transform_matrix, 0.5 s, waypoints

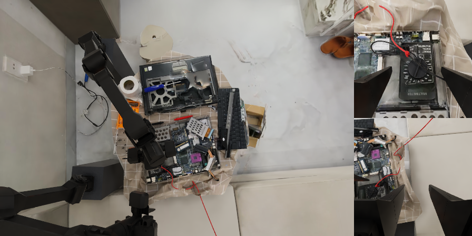R 314 -380 186, 50 0 -86, 0 -100 0, 41. L 303 -200 51, 10 -49 -87, -98 -19 -1, 86. Camera 394 -145 849, 0 15 -99, 100 2 0
right matrix: 0.864 -0.001 0.503 0.314 -0.003 -1.000 0.003 -0.380 0.503 -0.005 -0.864 0.186; gripper: 0.041
left matrix: 0.162 -0.981 0.105 0.303 -0.852 -0.193 -0.486 -0.200 0.497 -0.010 -0.868 0.051; gripper: 0.086

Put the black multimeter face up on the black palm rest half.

right matrix: 0.865 -0.003 0.503 0.314 -0.003 -1.000 0.000 -0.380 0.503 -0.002 -0.865 0.186; gripper: 0.042
left matrix: 0.157 -0.982 0.102 0.304 -0.859 -0.187 -0.477 -0.205 0.488 -0.012 -0.873 0.030; gripper: 0.046
